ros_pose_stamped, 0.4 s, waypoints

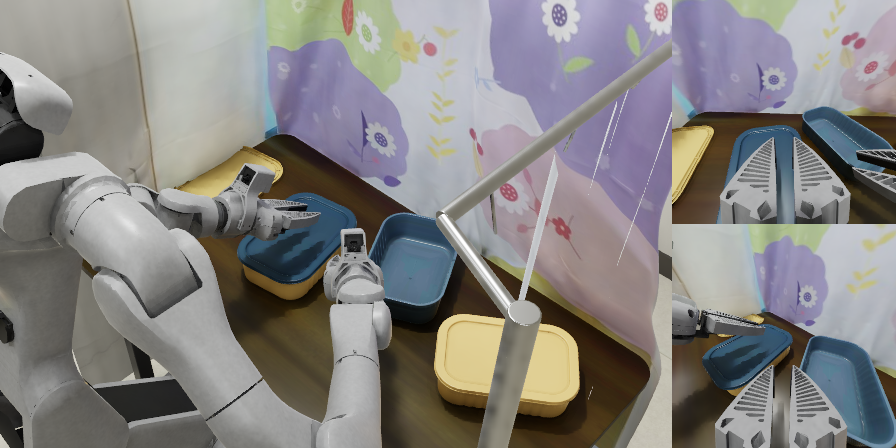R 497 -45 117, 55 63 -54, 76 -65 1, 29. L 521 93 133, 86 -4 -52, -1 -100 6, 30. Camera -289 -806 1255, 51 51 -69, 71 -70 0
right_pose: {position: {x: 0.4975, y: -0.0448, z: 0.1166}, orientation: {x: -0.798, y: -0.368, z: -0.436, w: 0.193}}
right_gripper: {position: 0.0289}
left_pose: {position: {x: 0.5215, y: 0.0927, z: 0.1334}, orientation: {x: 0.870, y: 0.013, z: 0.492, w: 0.029}}
left_gripper: {position: 0.0299}

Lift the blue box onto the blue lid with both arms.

right_pose: {position: {x: 0.5769, y: -0.1913, z: 0.1121}, orientation: {x: -0.854, y: -0.191, z: -0.457, w: 0.156}}
right_gripper: {position: 0.0309}
left_pose: {position: {x: 0.6460, y: 0.0194, z: 0.1106}, orientation: {x: 0.875, y: 0.077, z: 0.477, w: 0.009}}
left_gripper: {position: 0.0310}
